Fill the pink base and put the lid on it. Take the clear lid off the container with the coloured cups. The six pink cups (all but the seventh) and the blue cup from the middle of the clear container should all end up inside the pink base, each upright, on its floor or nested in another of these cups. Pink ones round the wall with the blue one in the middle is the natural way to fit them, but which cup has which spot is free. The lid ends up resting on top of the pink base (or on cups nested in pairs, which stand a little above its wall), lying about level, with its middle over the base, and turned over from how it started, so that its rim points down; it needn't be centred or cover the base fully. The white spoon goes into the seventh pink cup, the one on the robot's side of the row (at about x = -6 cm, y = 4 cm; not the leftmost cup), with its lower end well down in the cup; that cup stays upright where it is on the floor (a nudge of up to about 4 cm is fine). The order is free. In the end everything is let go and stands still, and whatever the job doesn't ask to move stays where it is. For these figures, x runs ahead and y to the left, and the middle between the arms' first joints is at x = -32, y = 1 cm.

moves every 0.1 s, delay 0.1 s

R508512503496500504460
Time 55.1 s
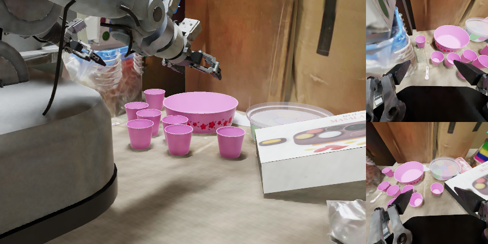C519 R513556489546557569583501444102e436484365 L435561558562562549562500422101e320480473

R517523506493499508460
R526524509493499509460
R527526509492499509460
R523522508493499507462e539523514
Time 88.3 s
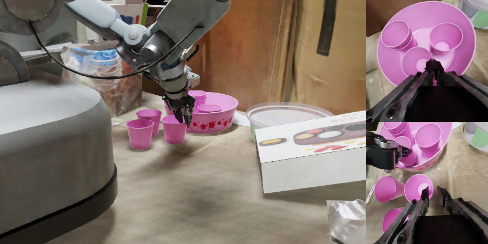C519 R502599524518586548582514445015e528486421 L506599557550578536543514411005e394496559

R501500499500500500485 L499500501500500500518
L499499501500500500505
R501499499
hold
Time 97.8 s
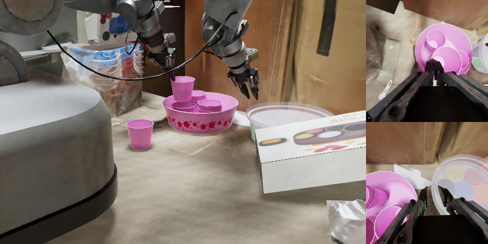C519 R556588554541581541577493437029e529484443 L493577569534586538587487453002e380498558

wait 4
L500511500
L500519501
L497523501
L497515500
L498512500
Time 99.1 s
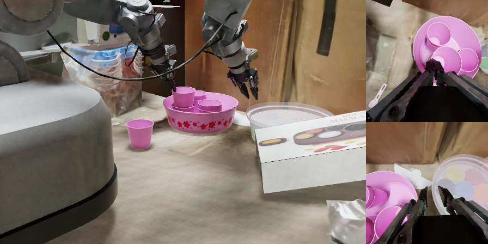C519 R556588554541581541577493437029e529484443 L494587570534586538587486453002e381500556

L498509499
L499509499
L498509499
L498506499
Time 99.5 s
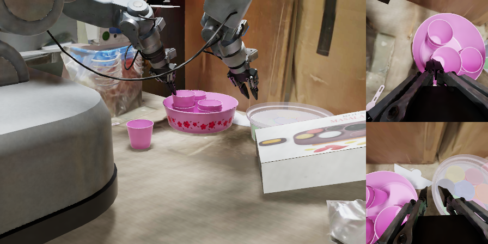C519 R556588554541581541577493437029e529484443 L494590570534586538587486453002e381501555

L498503499
hold
hold
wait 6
L500499500499500500529
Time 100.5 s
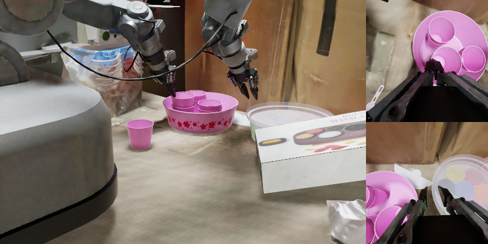C519 R556588554541581541577493437029e529484443 L494590569534586538587486453002e381501555

L500499500499500500529
L500499501500500500523
L501499500500500500507
L500498500
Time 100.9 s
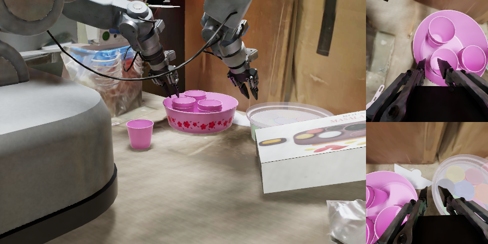C519 R556588554541581541577493437029e529484443 L493591569534586538587486453030e381500555

hold
L494486499501502500500
L487474499502503500500
L477478495503507499500
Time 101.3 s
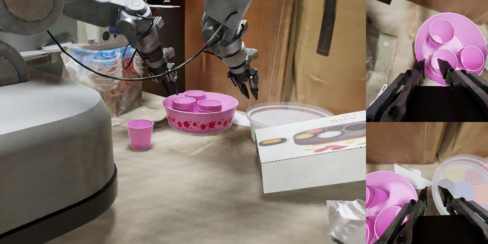C519 R556588554541581541577493437029e529484443 L491585570534586539586488451030e377498557

L470488491503510499500
L463497490504510500500
L465499490504510500500e462487501
L464502489504510500500e462486500
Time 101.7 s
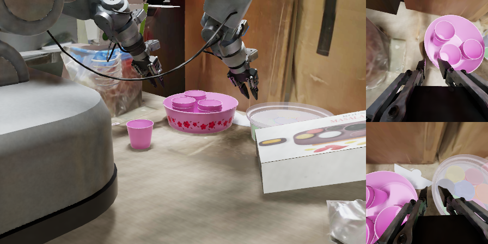C519 R556588554541581541577493437029e529484443 L480582569540583539580489441030e365493560

L463503490504509500500
L463502490504510500500
L462503490503510501500
L462503491503510501500
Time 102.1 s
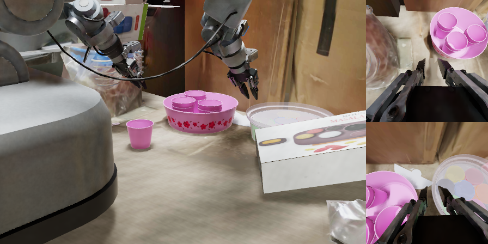C519 R556588554541581541577493437029e529484443 L463582566546580538569494428030e350485561

L464505490504510500500
L463509490504509500500
L463511490503508501500
L466518492502506501500
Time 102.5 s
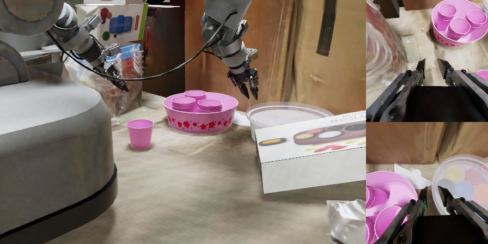C519 R556588554541581541577493437029e529484443 L450585563552577537559498420030e340477562

L472522493501504501500e488498492
L475524496e491502491
L481519499501501501500
L487516500
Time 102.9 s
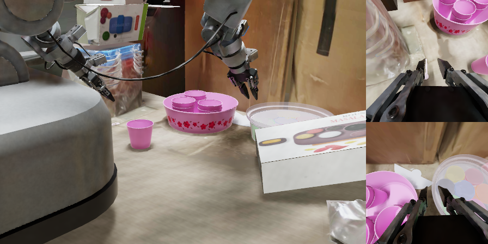C519 R556588554541581541577493437029e529484443 L441592562553577536556500417030e336475560

L490515498
L492513498
L494511498
L495509498
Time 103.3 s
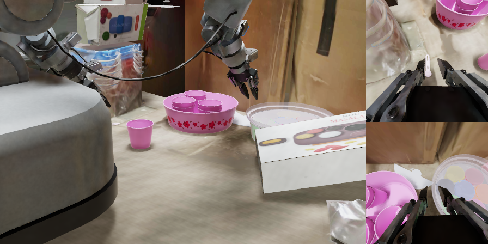C519 R556588554541581541577493437029e529484443 L438596562553577536556500417030e336476559

L495508498
L495508498
L495509498
L496507498
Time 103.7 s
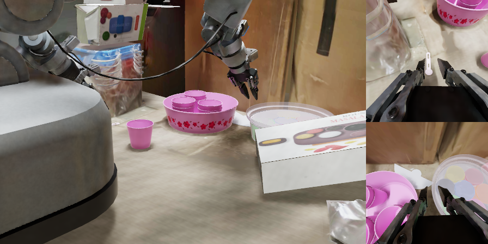C519 R556588554541581541577493437029e529484443 L437599561553577536556500417030e336477558

L498504498
L499502498
L499501498
L499501499
L499501499
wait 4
L498511501500498500500
L497520502
